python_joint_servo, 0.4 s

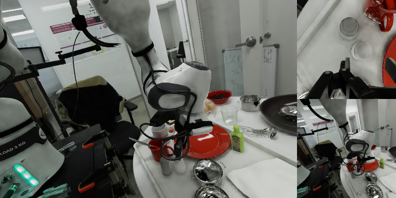R joints -34 48 16 -125 -4 155 38, 443 -72 100, -19 27 -94, 81 58 1, 61. Camera 246 -479 507, 29 89 -34, 88 -39 -28
arm.servo_j([-0.591, 0.831, 0.283, -2.179, -0.062, 2.705, 0.665])
arm.gripper.move(0.061)

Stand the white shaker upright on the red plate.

arm.servo_j([-0.594, 0.850, 0.301, -2.151, -0.071, 2.642, 0.633])
arm.gripper.move(0.062)
